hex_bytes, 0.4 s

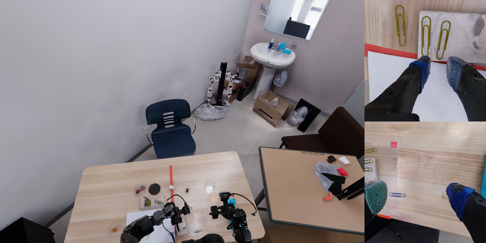R 159 1095 327, -33 84 43, 94 26 22, 60. L -67 1231 307, 14 99 1, 29 -4 -96, 17. Camera 1281, -2 74 67, 100 3 0

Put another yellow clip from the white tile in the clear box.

8008008008008008005DB85384C8427EE7FD8EACF4
